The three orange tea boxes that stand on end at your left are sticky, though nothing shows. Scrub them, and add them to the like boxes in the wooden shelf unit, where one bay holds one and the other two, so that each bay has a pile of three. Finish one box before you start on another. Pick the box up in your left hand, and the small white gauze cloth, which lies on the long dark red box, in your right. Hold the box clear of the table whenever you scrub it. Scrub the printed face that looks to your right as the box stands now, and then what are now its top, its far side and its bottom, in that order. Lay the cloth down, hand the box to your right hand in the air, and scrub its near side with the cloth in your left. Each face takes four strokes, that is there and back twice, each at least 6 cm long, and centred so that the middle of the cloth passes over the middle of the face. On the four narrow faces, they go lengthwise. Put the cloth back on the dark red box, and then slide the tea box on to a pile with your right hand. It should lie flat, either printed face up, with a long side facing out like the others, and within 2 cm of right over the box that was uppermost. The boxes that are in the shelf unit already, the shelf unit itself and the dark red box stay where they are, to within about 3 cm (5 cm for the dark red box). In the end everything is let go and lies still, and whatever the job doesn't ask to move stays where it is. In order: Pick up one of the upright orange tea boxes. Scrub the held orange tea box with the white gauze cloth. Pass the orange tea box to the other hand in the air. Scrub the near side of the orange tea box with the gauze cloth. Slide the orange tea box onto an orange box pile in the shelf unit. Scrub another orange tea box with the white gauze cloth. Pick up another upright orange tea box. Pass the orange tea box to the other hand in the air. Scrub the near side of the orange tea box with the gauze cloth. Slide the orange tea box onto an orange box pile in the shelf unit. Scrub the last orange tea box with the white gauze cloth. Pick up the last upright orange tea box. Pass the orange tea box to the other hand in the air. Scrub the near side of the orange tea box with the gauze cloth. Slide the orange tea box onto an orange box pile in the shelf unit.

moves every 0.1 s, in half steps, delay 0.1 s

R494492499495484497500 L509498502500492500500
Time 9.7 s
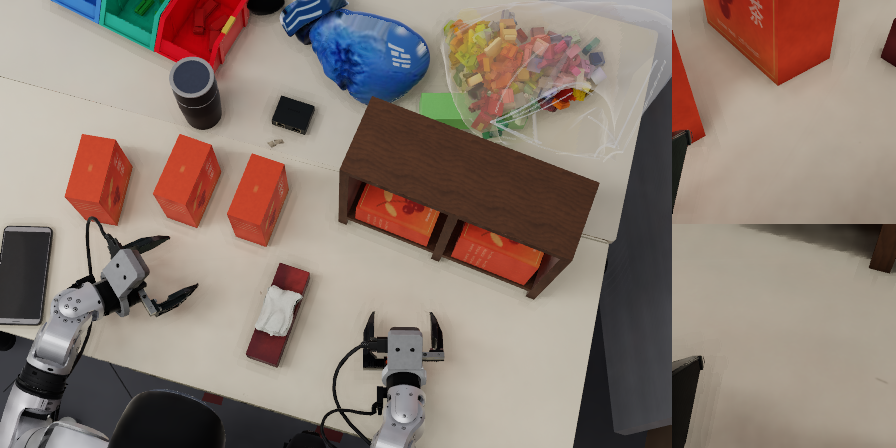C573 R524843319499537593600500501082e511827235 L444834337579534551555498417082e394824271

R487484498493468495500 L517496503500484500500
R475476499491458494500 L527496501500480500500
R465476499489456494500 L529494501500478502500
R453474497489456494500 L529496502500478502500
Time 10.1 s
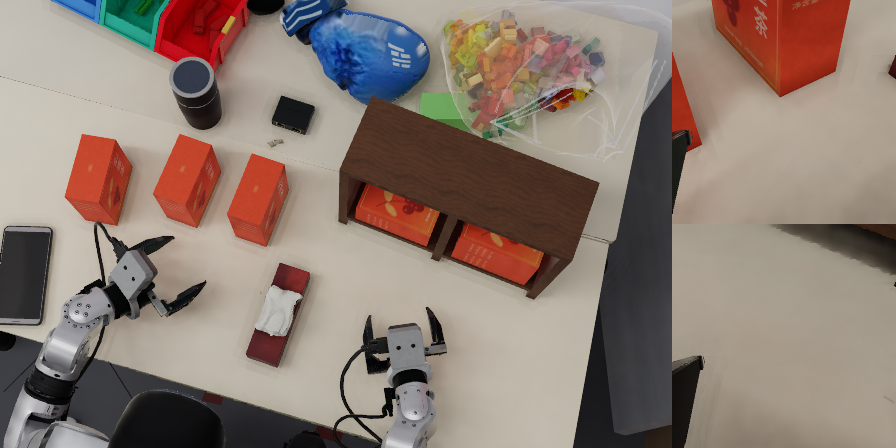C573 R521840318481542589597496522082e516824236 L448834338573534559564497423082e397826270

R444472497489456494500 L531494502500478502500
R436470496489456494500 L531494502500478502500
R432470497489456494500 L531494502498480502500
R430472495489456494500 L531496502498480502500
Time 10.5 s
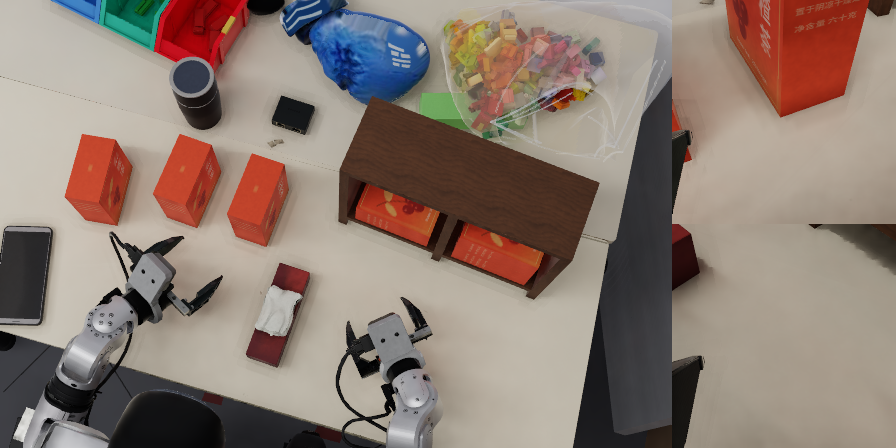C573 R511834318461549578587494548082e522818240 L453833339564534569574497433082e403830270

R427474494486456492500 L531496500500480502500
R429478493486456492500 L530498498501478504500
R429482493486458492500 L531496500501478504500
R456492494491474496500 L522496500500488502500
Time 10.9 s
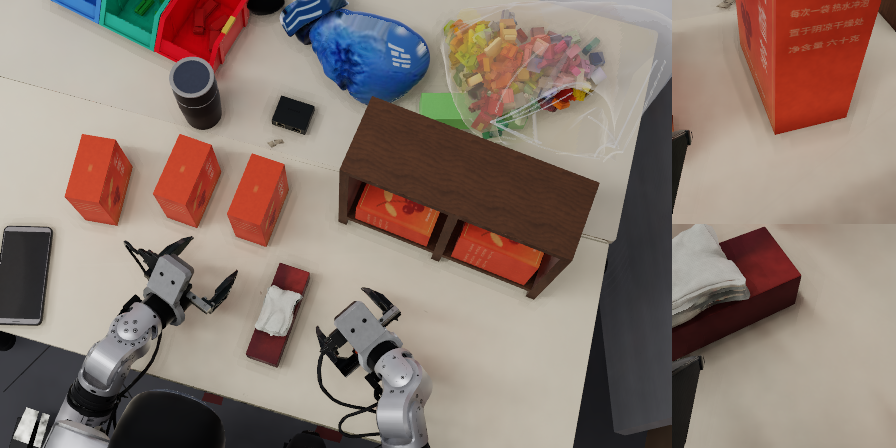C573 R499830317445555563573493568082e526814246 L456832339555535576582497443082e410832271

R460496496491474496500 L520496498500490502500
R463496497491474496500 L520496498500488502500
R467494500493476495500 L522494498500488502500
R475502499493476495500 L522494498502490502500
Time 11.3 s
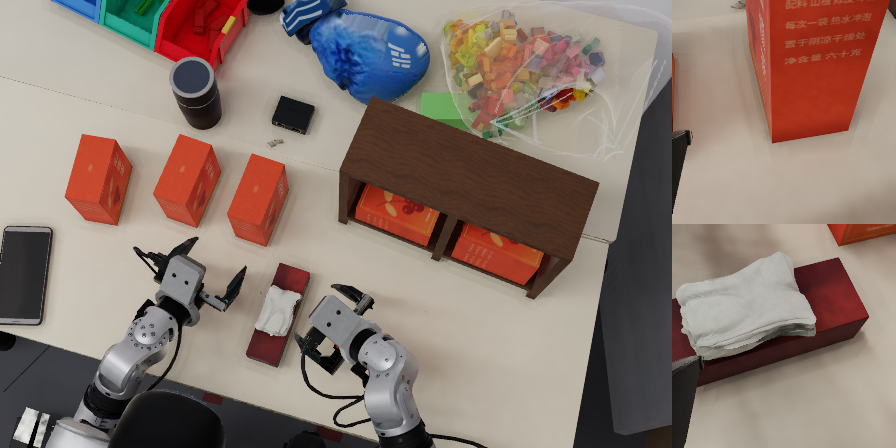C573 R490829316436560548557496582082e527811252 L459832340546536581587497451082e416833271

R480504502493478493500 L520494498502490502500
R483502505495478493500 L520494498502490502500
R489502506497484494500 L520496496500494502500
R493504505497484494500 L518498497500494502500
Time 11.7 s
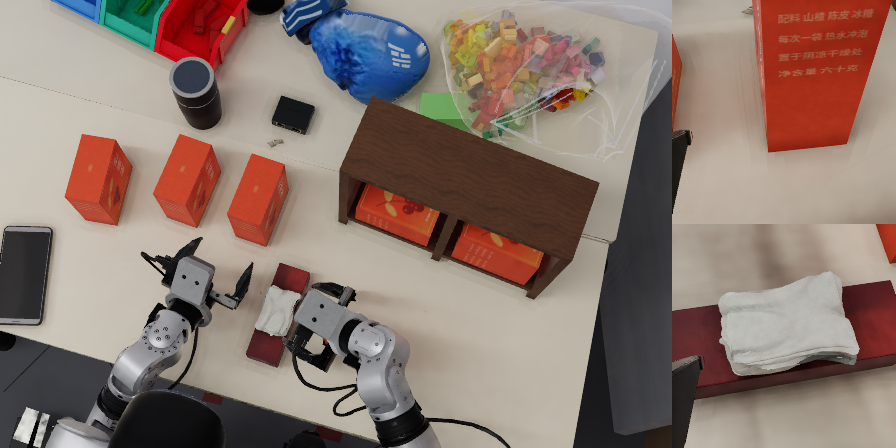C573 R486830315431563535544499590082e527809257 L460831340540535585591499458082e420833271

R493506507497484494500 L520498496500494500500
R496506509497482494500 L520496496500492500500
R494508509497482494500 L520494496502492500500
R500504508499488496500 L518494497
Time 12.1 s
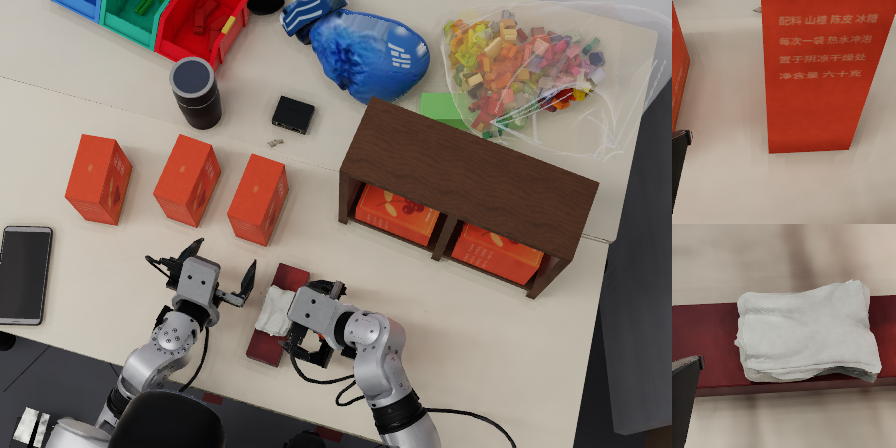C573 R483831314428565524533501594082e526808260 L461831341534536587593498465082e423834270

R503500507 L515496495
R508496509 L513494495
R506492511 L513492495
R506492511 L514492497
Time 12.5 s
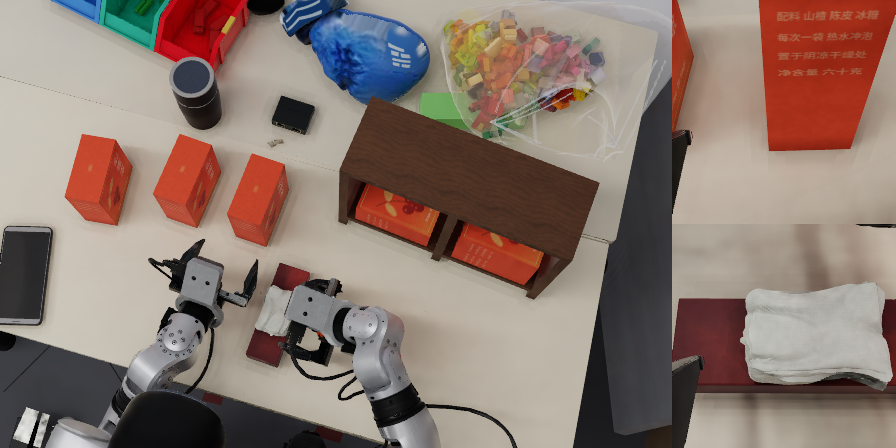C573 R483832314428566521530502595082e526808261 L461832341532537587594499466082e424834270

R506492509 L514492497
R505494507 L512492498
R505494505 L508494498
R503496504 L504496499
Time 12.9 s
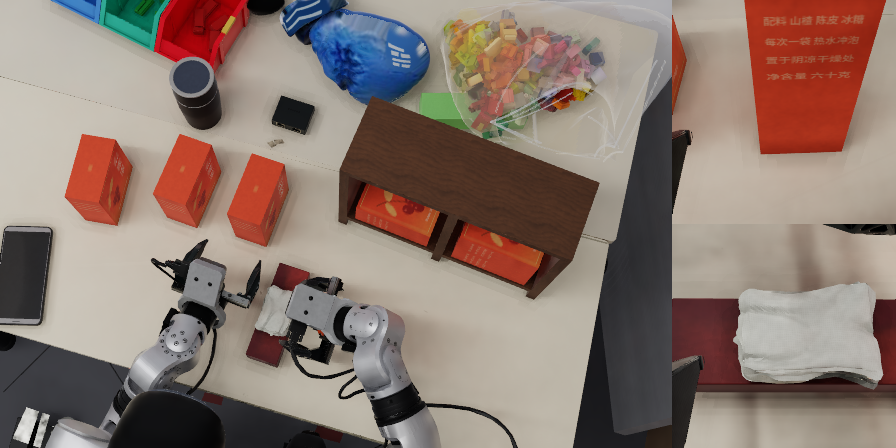C573 R483831315429566523531501595082e526807262 L463831340533536587594499465082e425834270

L502496500
hold
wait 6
L511510526500494502500
L524518552500490502500
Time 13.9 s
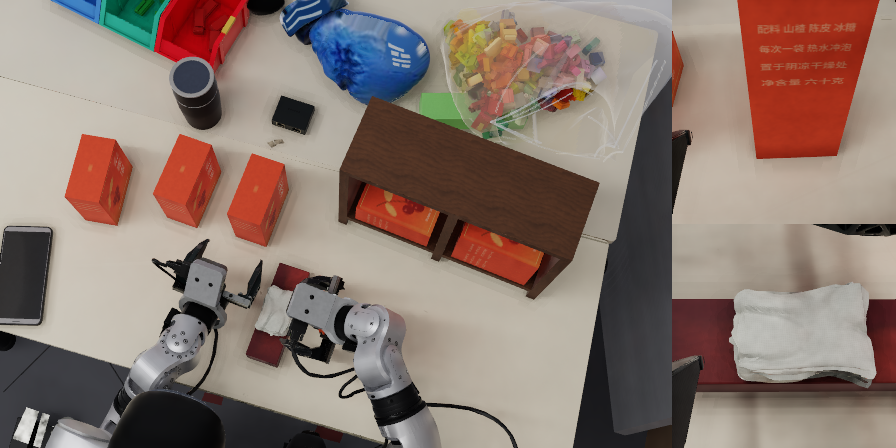C573 R484831315429566523531500595082e526807262 L464830341533535588594499465082e426833271

L521520547500490502500
L512524540498494500500
L508522541
L510516543
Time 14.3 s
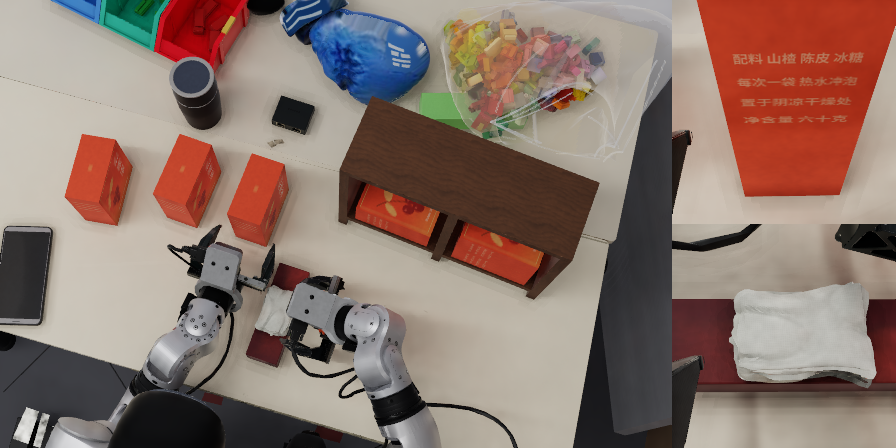C573 R484831315429566523531500595082e526807262 L468833349530535589595500468082e429832275

Re500500500 L505512526e501494518
L504510520
R483518505 L505506517
R465536511502502502500 L505506517
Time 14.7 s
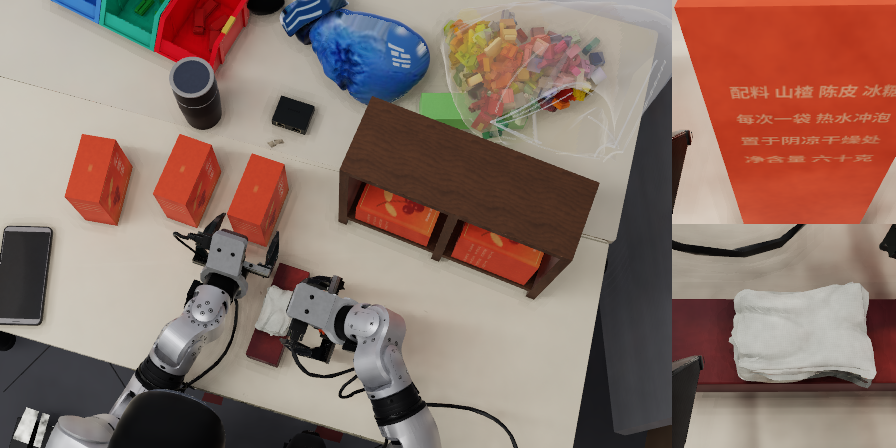C573 R483831315428566523531500595082e525808262 L469835353529535589595500469082e430831278

R463546511 L502504512500500498460
R475546507 L499500506500500500460
R486538503 L499498504500500500460
R488532500 L498498502500500500460
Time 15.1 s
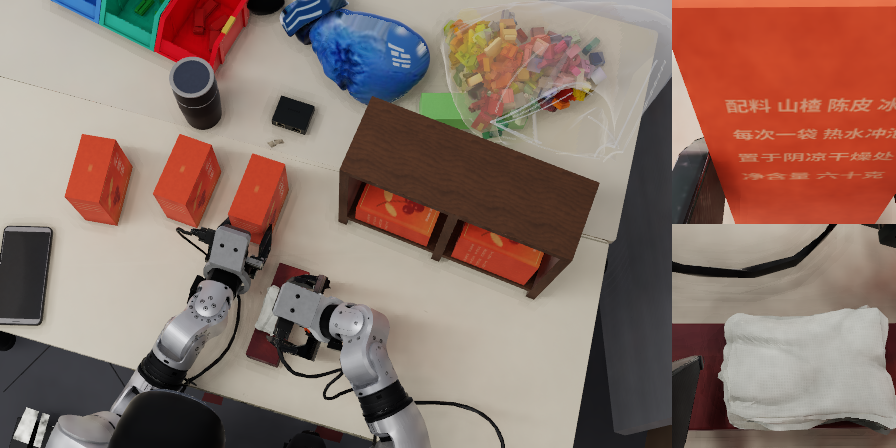C573 R478837317428565524532499595082e522811263 L469836354529535589595500469050e430831279

R492524500 L498484500500500498460
R492520500 L498470498502500498460
R493514497 L495452495502504498460
R495510497 L496442491502508498490
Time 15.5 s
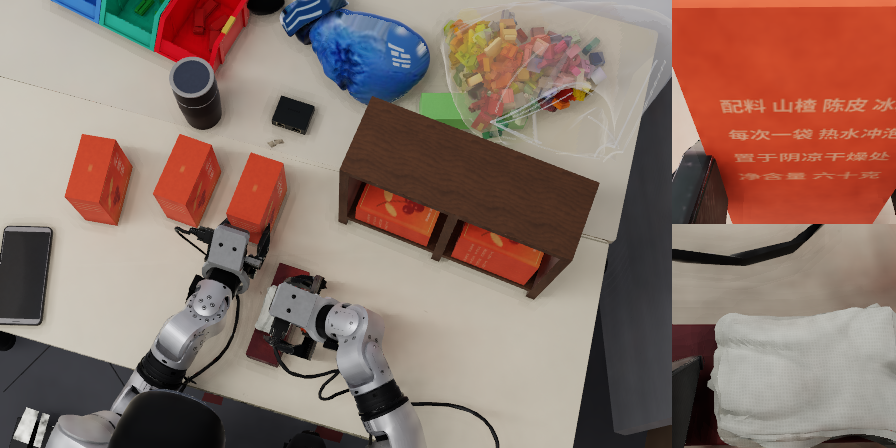C573 R477840318429565525532499595082e521812264 L469833354530535589595500468049e430830280

R497508494 L496444489499518496490
R497508494 L494452489499526494490
R497508494498498500460 L494458489499530494490
R495506497498498500460 L495460487497532494490
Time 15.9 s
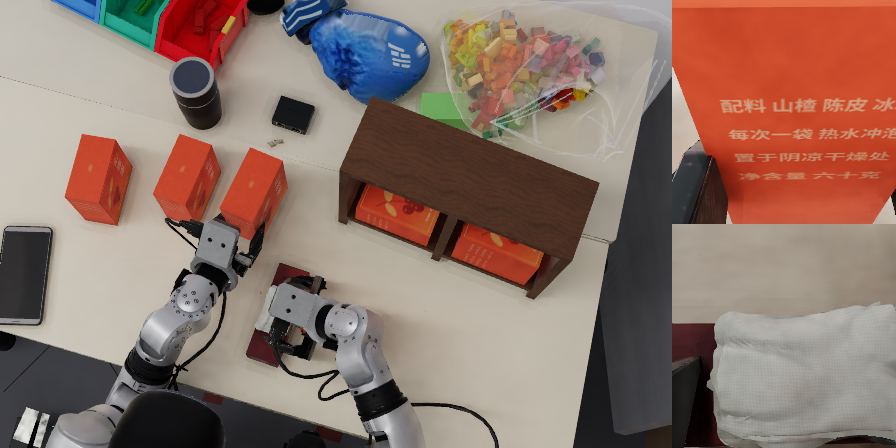C573 R477841318428565524532499595069e521813263 L468825352541535584590498457049e428829284

R497506496498498500460 L495460487497532494490
R500504498498500500460 L491464487495532497490
R511486494502500500460 L491468485495532497490
R522468490506500501460 L491470485495532497490
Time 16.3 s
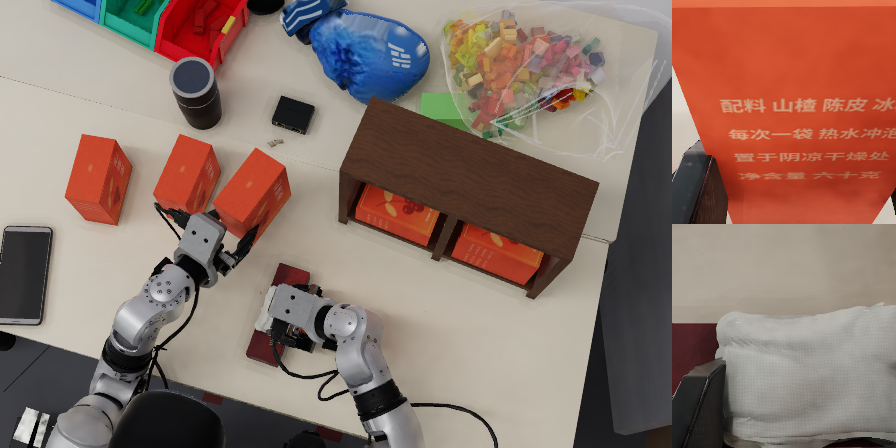C573 R477841318428566524531499595057e521813263 L467819350555536576582496443049e423826289

R524452487523502502490 L491472483495532497490
R516444489536502505490 L489472484493532497490
R506438491546500505490 L488474482494532499490
R505432495551498502490 L488478482492530500490
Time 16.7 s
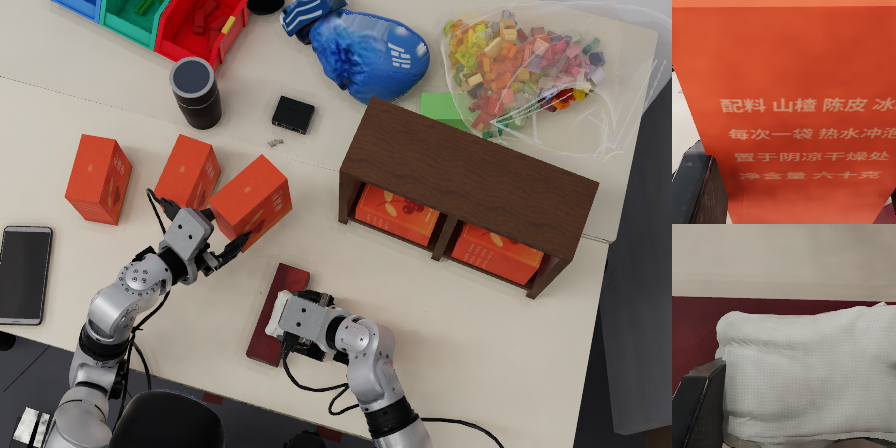C573 R482835315429561535533485593057e525812256 L466815347570538560567494426049e415822294

R499430494551498502490 L488480482492530500490
R497432494551498500490 L488482482490530500490e451460518
R493436497551498500490 L487484484490528502490e448456516
R494440499553498498490 L492480481490530500490
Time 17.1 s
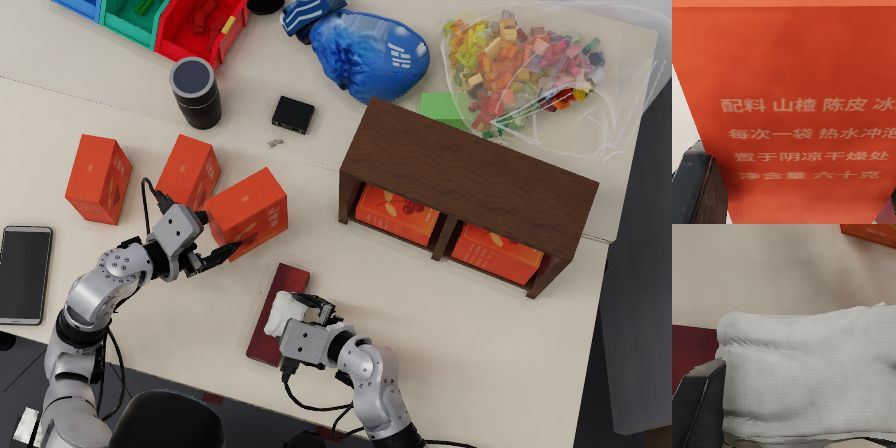C573 R481825314428548550533460586057e526813249 L463814343577545545554492416049e408816297

R490444502553496498490 L498480480489530498490
R486446503550496496490 L495482483489528498490
R483452505550494496490 L497484484490528500490
R483458505548494497490 L497484484490526500490
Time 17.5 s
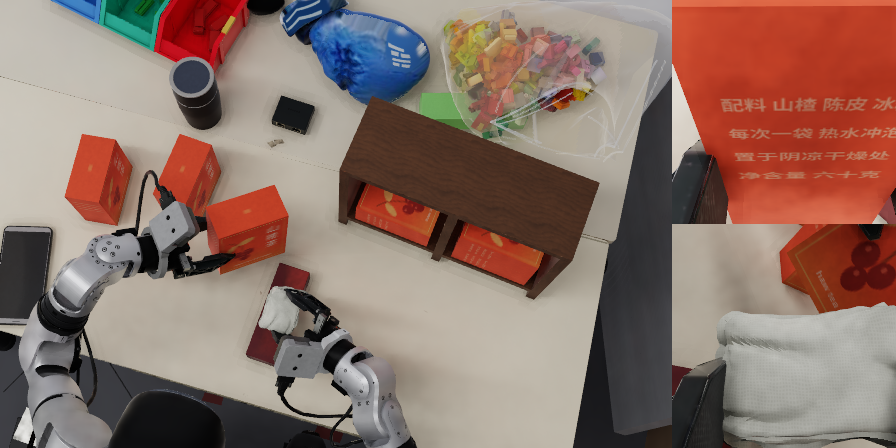C573 R479816315428533561530437571057e525815246 L463814338583550526537486408049e403809300

R482464510548494497490 L499488486488526500490
R484472511546494497490 L500490488488524500490
R487486507530496498490 L497488496494514499490
R487490509526494499490 L498490500494512499490
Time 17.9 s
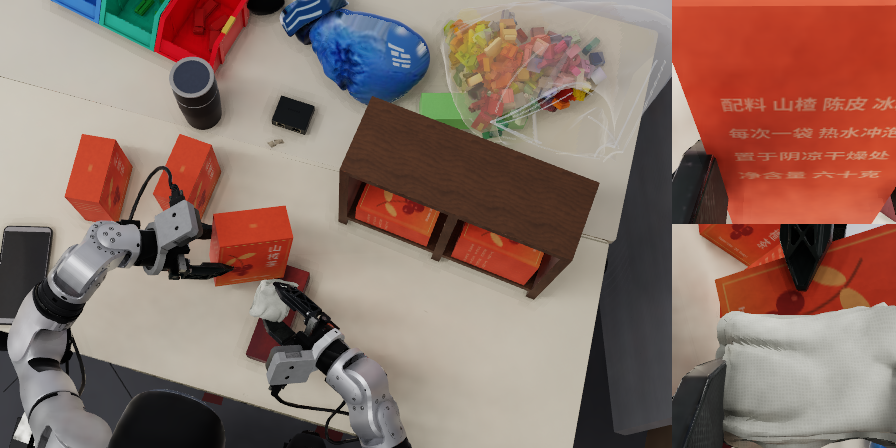C573 R476810318426517565528419552057e523817246 L464814334584554508522479405049e401804302

R488492511526494499490 L500490502494512499490
R486492513528494499490 L501488506494510499490
R488496511526494497490 L499490506494508501490
R488500513524494497490 L500490508494508499490
